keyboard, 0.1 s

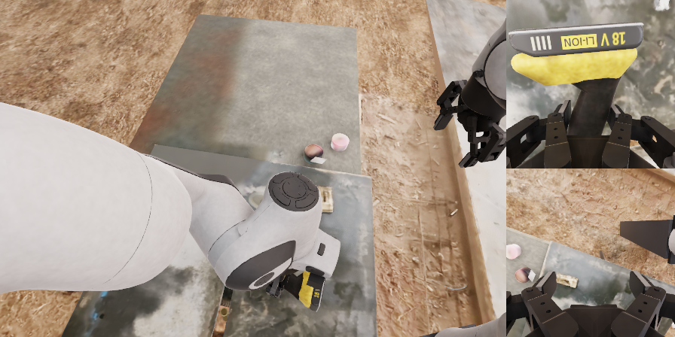R 372 463 405, 1 100 2, 18 2 -98, 85. L 62 695 237, 2 100 -1, -39 0 -92, 42. Camera 782, 0 80 60, 100 0 0

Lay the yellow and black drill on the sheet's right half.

L> d10 f4 s6 x40
